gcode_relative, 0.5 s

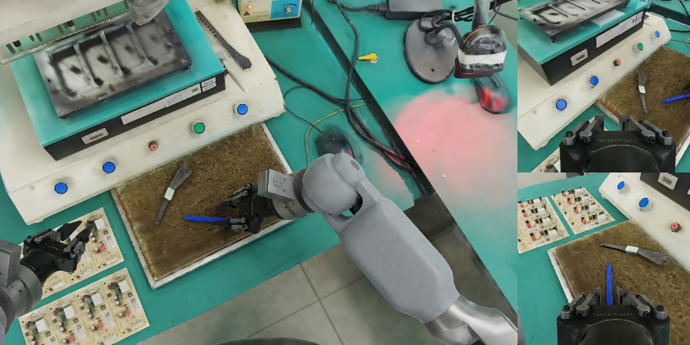R 375 91 50, 5 69 -72, 100 -8 -1, 25. L 340 321 143, 65 -24 -72, -35 -94 -1, 23. Camera 88 16 1037, 36 -1 -93, -3 -100 0

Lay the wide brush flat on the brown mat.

T1 G91 G1 X63.9 Y-20.1 Z26.0 A3.4 B-1.7 C-10.2 S30.6
T2 G91 G1 X0.0 Y0.0 Z0.0 A0.0 B0.0 C0.0 S22.8
